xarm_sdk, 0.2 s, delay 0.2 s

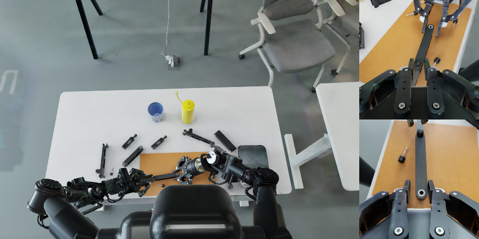R 291 25 33, -11 66 -75, 99 15 -1, 32. L 268 142 64, 33 -72 -61, -89 -45 4, 21. Camera 34 -2 1272, 41 1 -91, 0 -100 -1
right.set_servo_cartesian([290.7, 24.9, 33.0, -179.6, -41.8, 98.6])
right.set_gripper_position(313)
left.set_servo_cartesian([268.2, 141.6, 64.2, 176.5, -52.0, -60.7])
left.set_gripper_position(207)

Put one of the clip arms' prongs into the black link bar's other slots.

right.set_servo_cartesian([322.4, -35.2, 79.9, -179.9, -48.4, 79.4])
right.set_gripper_position(330)
left.set_servo_cartesian([269.4, 145.5, 87.2, 147.2, -35.9, -14.6])
left.set_gripper_position(374)
